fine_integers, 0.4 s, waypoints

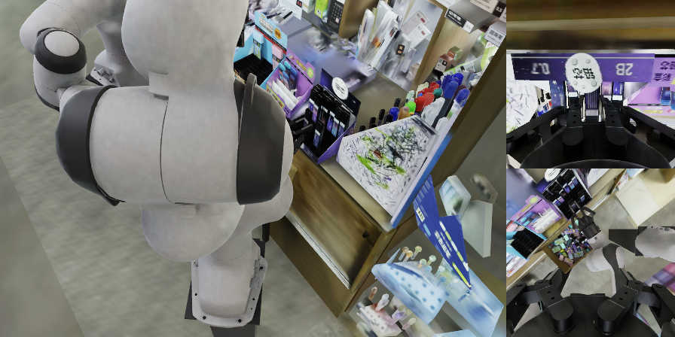R 184 -102 429, -1 -3 -100, -54 -84 3, 85. L 360 -133 72, 100 4 5, -4 100 -1, 22. Camera -125 -739 925, 27 52 -81, 88 -47 0
18408,-10236,42909,29857,-8776,-7,8489,35980,-13280,7239,-313,15177,243,2165

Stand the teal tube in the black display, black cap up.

18410,-10232,42915,29859,-8776,-9,8487,35720,-13248,7182,-317,15206,245,3472
